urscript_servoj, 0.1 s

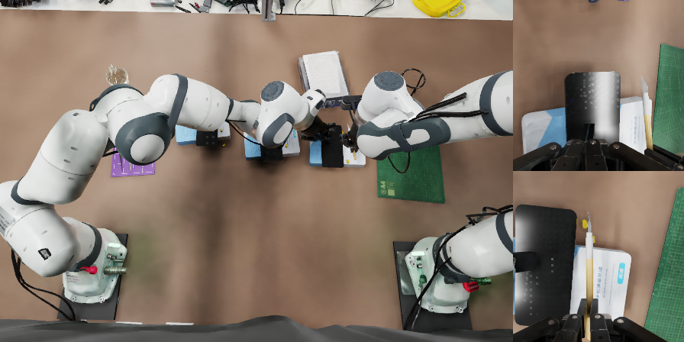R joints 20 5 14 -149 -1 151 28, 351 -288 73, -4 -3 -100, 10 -99 2, 7. L joints -41 57 -24 -85 -8 167 -42, 393 -205 45, 1 -58 -82, 0 -82 58, 1. Camera -150 25 1118, 36 1 -93, 3 -100 0
servoj([0.3488, 0.0795, 0.2411, -2.6043, -0.0238, 2.6333, 0.4858]) # right
rq_move(234) # right
servoj([-0.7217, 0.9957, -0.4159, -1.4783, -0.1353, 2.9232, -0.7371]) # left
rq_move(253) # left

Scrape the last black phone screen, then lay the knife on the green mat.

servoj([0.3297, -0.0209, 0.2327, -2.6242, 0.0220, 2.5611, 0.3861]) # right
rq_move(255) # right
servoj([-0.7257, 1.0087, -0.4078, -1.4661, -0.1382, 2.9194, -0.7463]) # left
rq_move(254) # left
